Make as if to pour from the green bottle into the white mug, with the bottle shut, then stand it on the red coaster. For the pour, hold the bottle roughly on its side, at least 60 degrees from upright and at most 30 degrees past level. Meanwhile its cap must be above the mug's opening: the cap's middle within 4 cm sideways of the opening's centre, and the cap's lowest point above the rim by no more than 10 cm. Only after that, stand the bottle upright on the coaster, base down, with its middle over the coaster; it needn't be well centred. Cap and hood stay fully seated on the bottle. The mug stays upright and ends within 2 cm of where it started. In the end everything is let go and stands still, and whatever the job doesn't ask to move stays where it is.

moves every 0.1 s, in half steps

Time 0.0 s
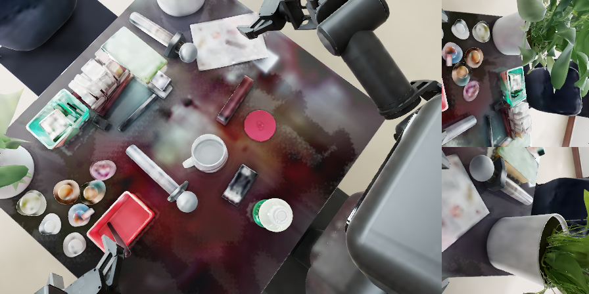C579 R513688377425558533541500591107e603655291 L432658232452557567580497560106e524648158

R500500490502496499500e509498498
R500498464507482499500e532494495
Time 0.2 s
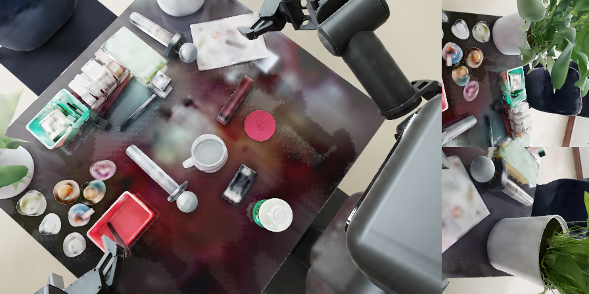C579 R512687376425557532538499592107e605654291 L432658232452557567580497560106e524648158

R497500423512464498500e561486490
R502506375515448496500e587476484
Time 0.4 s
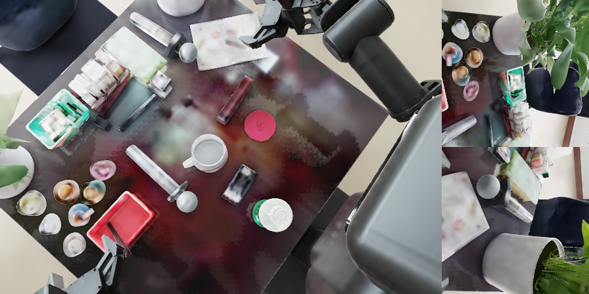C579 R512687367420556523524494597107e611653290 L432658232452557567580497560106e524648158

R508510322512434496500e606462482
R524514274507422497500e619446482
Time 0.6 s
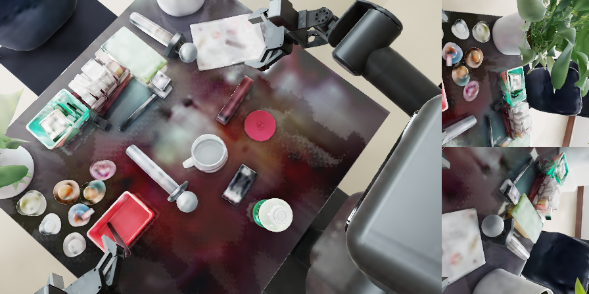C579 R512687347417556505499489599107e622648288 L432658232452557567580497560106e524648158

R544512234499414498500e618434485
R569502212490412500500e614422488
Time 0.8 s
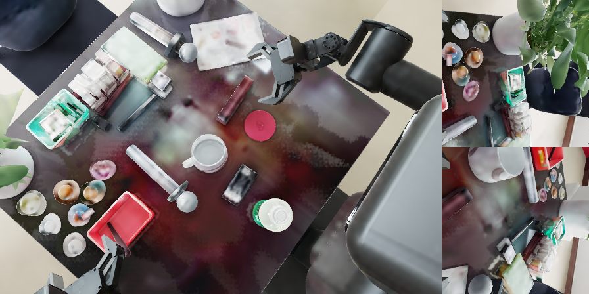C579 R517687320419556479468489594107e633642287 L432658232452557567580497560106e524648158

R592482211483416504500e600416494
R606464233478424505500e586418498
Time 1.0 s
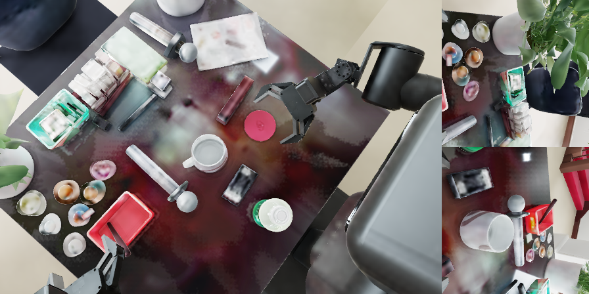C579 R526684292428552453442494581107e643634287 L432658232452557567580497560106e524648158

R607452276477436506500e567426500
R590452333479452506500e547442504
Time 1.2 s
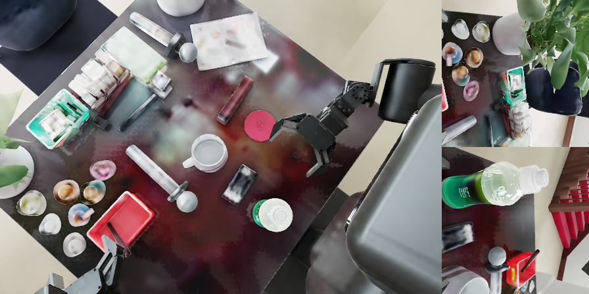C579 R536679271439546435427498568107e649627287 L432658232452557567580497560106e524648158

R559466401487472503500e528462503
R526484459493490501500e511484501
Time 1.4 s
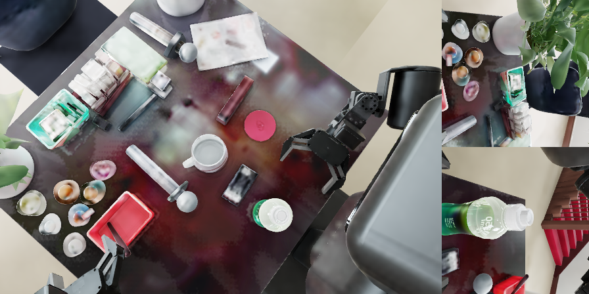C579 R541677263444543429422500562107e651624287 L432658232452557567580497560106e524648158

R507496489
hold
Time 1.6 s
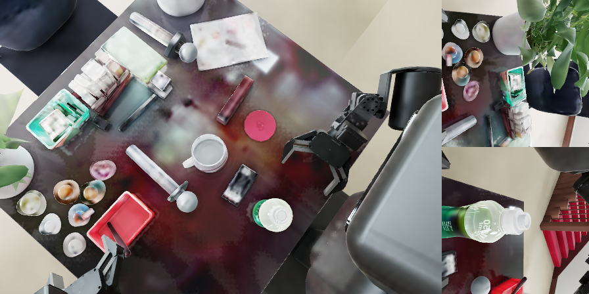C579 R541676262444542429421500562107e652623287 L432658232452557567580497560106e524648158

hold
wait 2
R492506491
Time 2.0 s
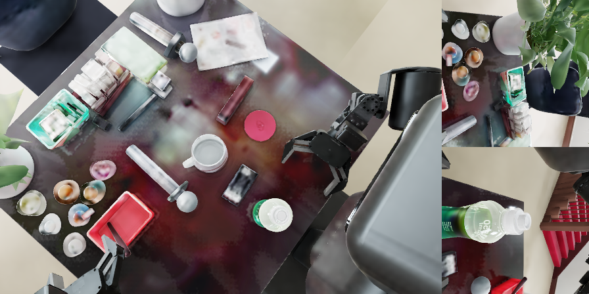C579 R541676262444542429421500562107e651624287 L432658232452557567580497560106e524648158

R485512481
R471522467
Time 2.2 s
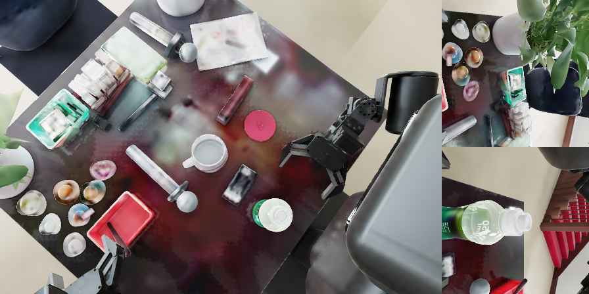C579 R540678260444542429421500562107e650626286 L432658232452557567580497560106e524648158

R461530454
R468520464
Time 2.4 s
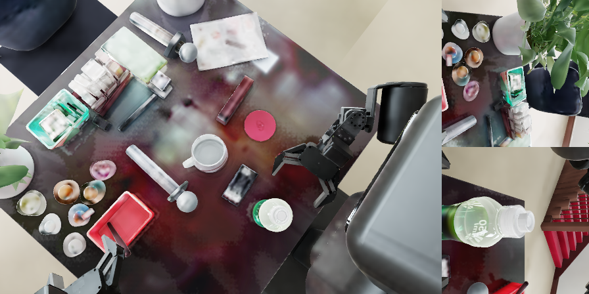C579 R536681255444542429421500562107e647629284 L432658232452557567580497560106e524648158

R468520464
R462528459
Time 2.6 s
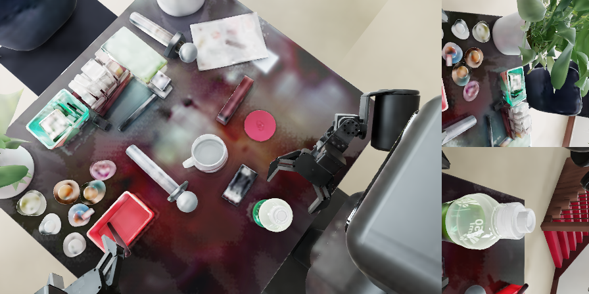C579 R533684252444543429421500562107e645632283 L432658232452557567580497560106e524648158

R467522462
R470518465
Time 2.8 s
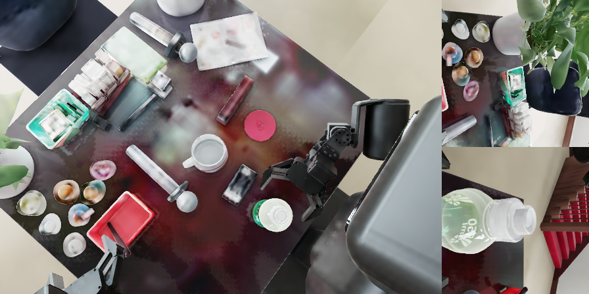C579 R530686248444542429421500562107e642635281 L432658232452557567580497560106e524648158

R468524464
R473518470
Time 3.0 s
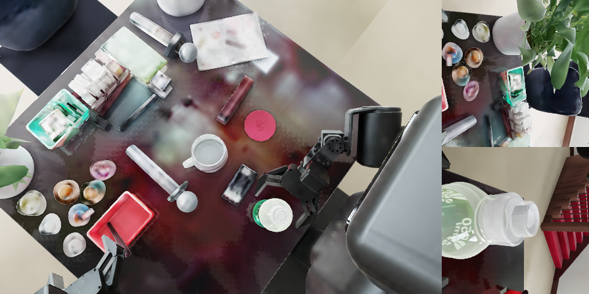C579 R527688244444542429421500562107e640637279 L432658232452557567580497560106e524648158

R483510483
R492504493502500499460
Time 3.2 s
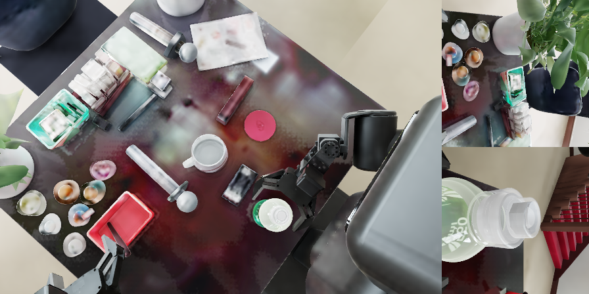C579 R526689243444542429421500562104e639638278 L432658232452557567580497560106e524648158

R496500498502500499460
R497498500500500500460
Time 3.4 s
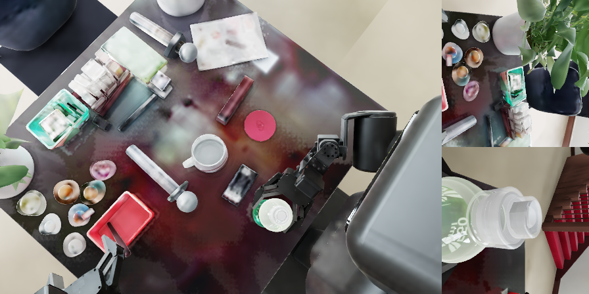C579 R526689243445543429421501562074e638638278 L432658232452557567580497560106e524648158

R497498500500500500460
R497498500501500502460
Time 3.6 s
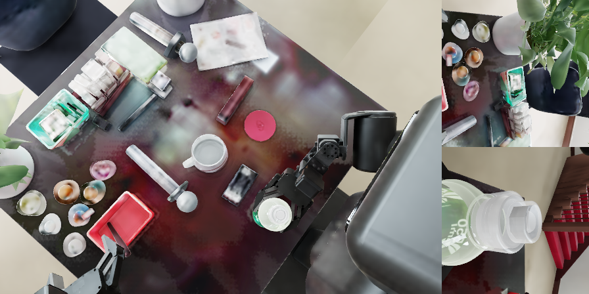C579 R526689243445543429421501562068e638638278 L432658232452557567580497560106e524648158

R497498500501500502460
R498498501500500500460
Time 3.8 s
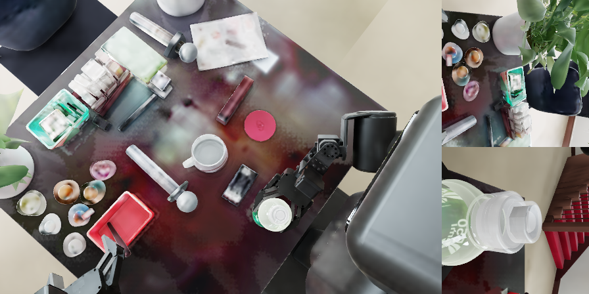C579 R526689243445543429421500562068e638638278 L432658232452557567580497560106e524648158

R492484506
R486468508
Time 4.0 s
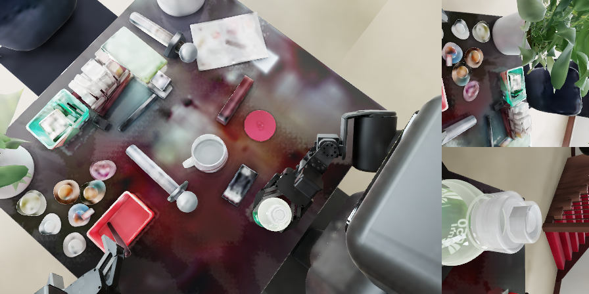C579 R526688243445543429421501561068e638638278 L432658232452557567580497560106e524648158

R474434518
R467412526
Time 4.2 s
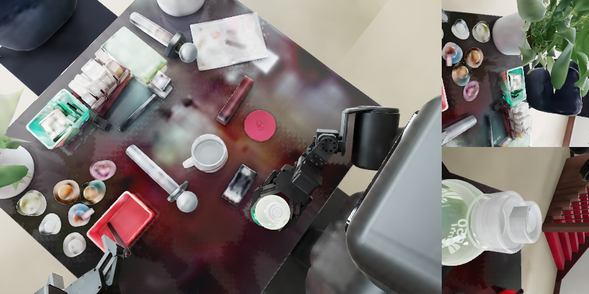C579 R523681245446543428421502561068e637639278 L432658232452557567580497560106e524648158

R459398533
R460400530
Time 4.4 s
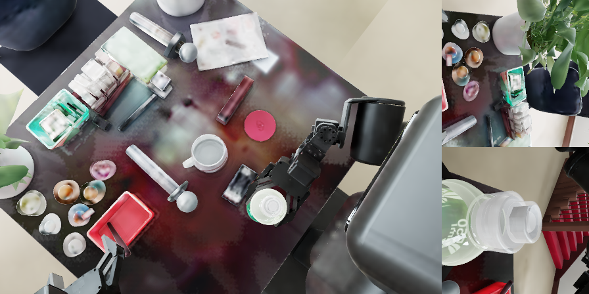C579 R520671248446544428421502561068e635640278 L432658232452557567580497560106e524648158

R468422523
R477444516
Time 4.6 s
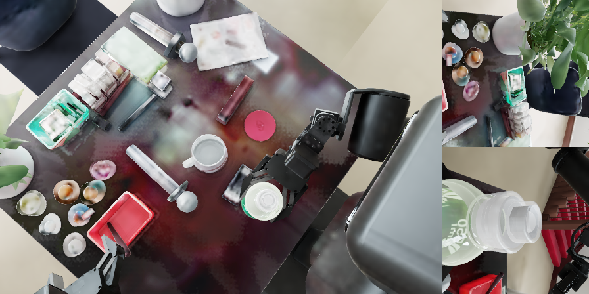C579 R517664250445543429421501562068e633643278 L432658232452557567580497560106e524648158

R489474509e490508516
R494488502e498502514
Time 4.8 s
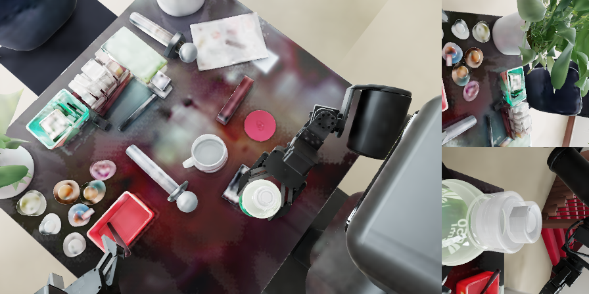C579 R516662251445543429421501562068e631643279 L432658232452557567580497560106e524648158

hold
hold
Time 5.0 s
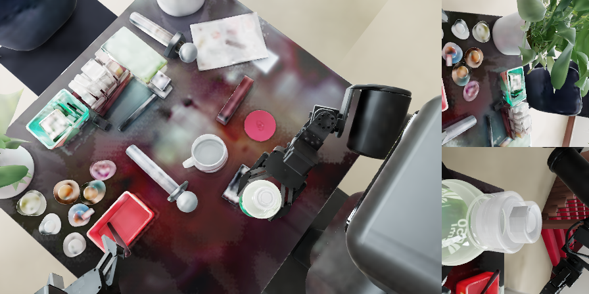C579 R516662250445543429421501562068e631643279 L432658232452557567580497560106e524648158

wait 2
R493500511504500505490
R486500521509502508490
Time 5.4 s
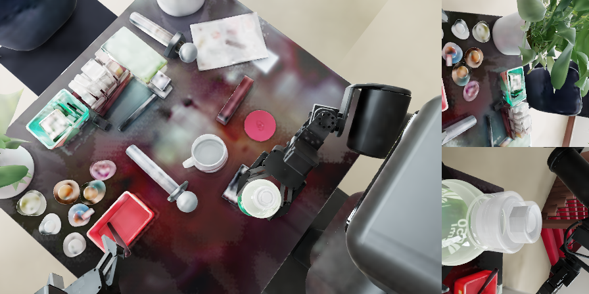C579 R515662251444543429421498562068e631644280 L432658232452557567580497560106e524648158

R471502544519504511490
R462502558527506514490
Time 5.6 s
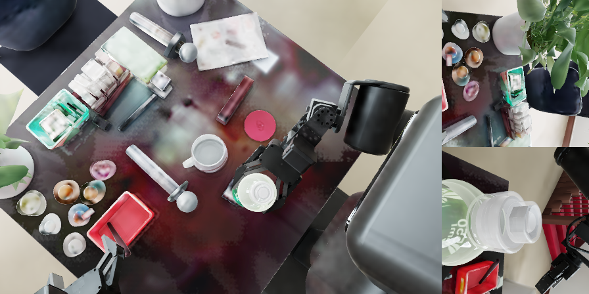C579 R512662256441545434423490562068e630645282 L432658232452557567580497560106e524648158

R471500544520506512490
R473498542519504511490
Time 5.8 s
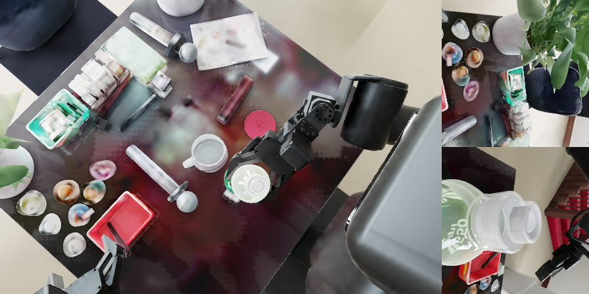C579 R509661260437547438424482563068e628645284 L432658232452557567580497560106e524648158

R464494554525506516490
R468492549521506514490
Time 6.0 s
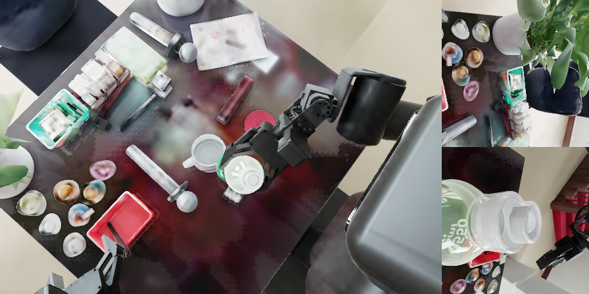C579 R505660265433549443427473563068e627646287 L432658232452557567580497560106e524648158

R471496547521504514490
R462500558528506516490
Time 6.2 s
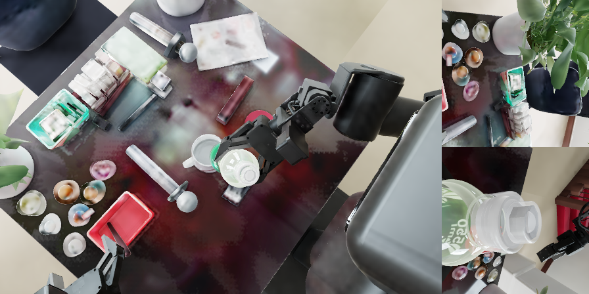C579 R502660270430549448430464561068e625647289 L432658232452557567580497560106e524648158

R472502545522506511490
R473504542521504514490
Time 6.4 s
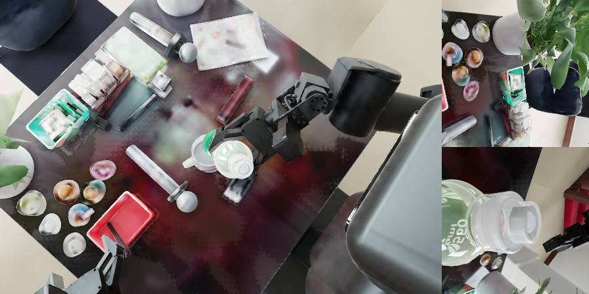C579 R499660274427550453433456559068e624647291 L432658232452557567580497560106e524648158

R464510554529506517490
R475512543520506509490
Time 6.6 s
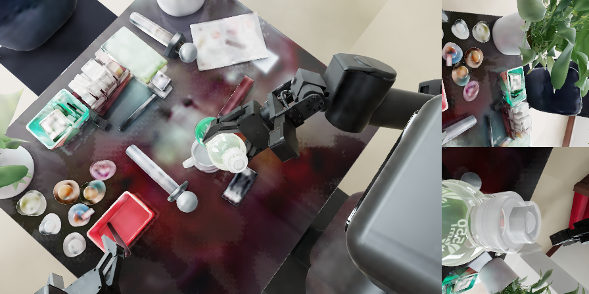C579 R496661279423550460437447556068e623647293 L432658232452557567580497560106e524648158

R476514537519504511490
R468518549528506519490
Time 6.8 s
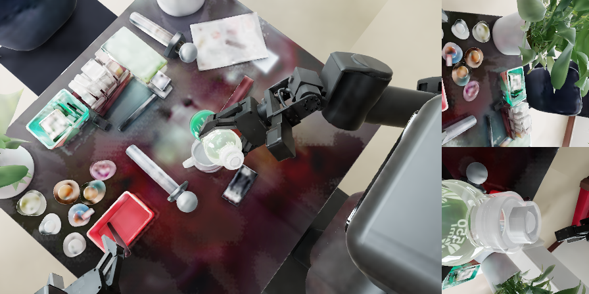C579 R493662283420548465441439553068e623648295 L432658232452557567580497560106e524648158

R463532560533508519490
R465540556533508519490
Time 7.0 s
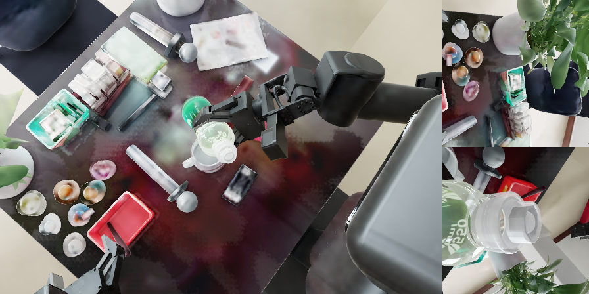C579 R489664289415545473448429547068e622647297 L432658232452557567580497560106e524648158

R467540552533508519490
R471538547532506518490
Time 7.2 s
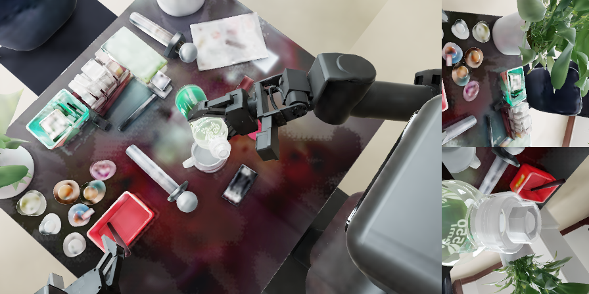C579 R486668294411541481455420539068e621648299 L432658232452557567580497560106e524648158

R473532542532506518490
R474530538532508518490
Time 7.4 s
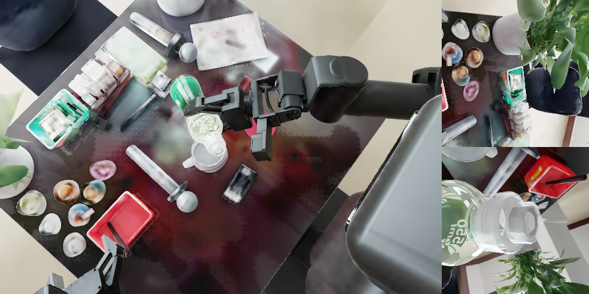C579 R483671299408537489462413530068e620648300 L432658232452557567580497560106e524648158

R485518520519504511490
R488518514516504507490
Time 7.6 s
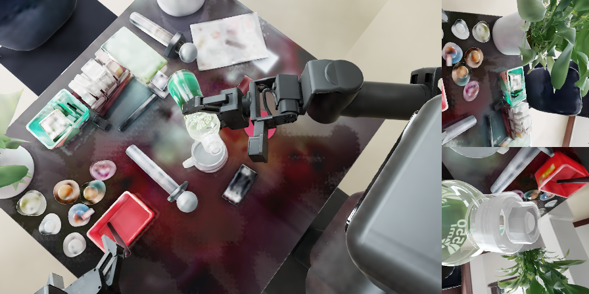C579 R481672301406534492465409524068e619648301 L432658232452557567580497560106e524648158

R486516521521504514490
R487522518520504512490
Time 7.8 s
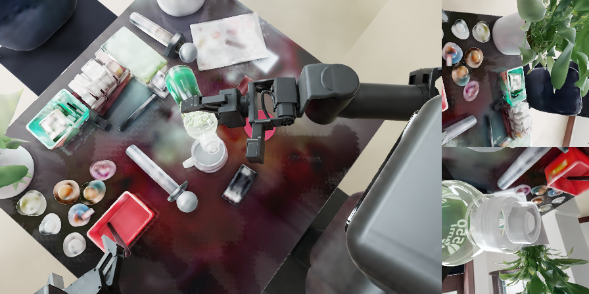C579 R480674303405529496470406517068e618648301 L432658232452557567580497560106e524648158

R491520515517504509490
R493516511515504509490
